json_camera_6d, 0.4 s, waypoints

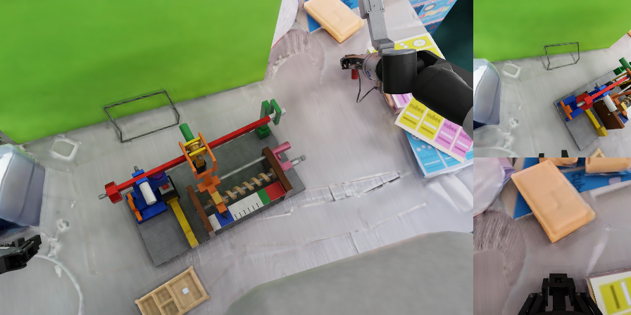R 279 -237 1033, -8 -28 96, 99 -13 5, 24. L -334 136 679, 24 -21 95, 96 -8 -26, 23. Camera 928, 0 -34 -94
{"right": {"position": [0.279, -0.237, 1.033], "rotation": [-0.107, -0.951, -0.290, 0.991, -0.127, 0.048], "gripper": 0.024}, "left": {"position": [-0.334, 0.136, 0.679], "rotation": [-0.135, -0.974, -0.184, 0.962, -0.084, -0.262], "gripper": 0.023}}

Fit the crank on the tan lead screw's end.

{"right": {"position": [0.284, -0.215, 0.903], "rotation": [-0.458, -0.790, -0.408, 0.887, -0.437, -0.150], "gripper": 0.000}, "left": {"position": [-0.334, 0.136, 0.679], "rotation": [-0.136, -0.974, -0.183, 0.962, -0.085, -0.261], "gripper": 0.023}}
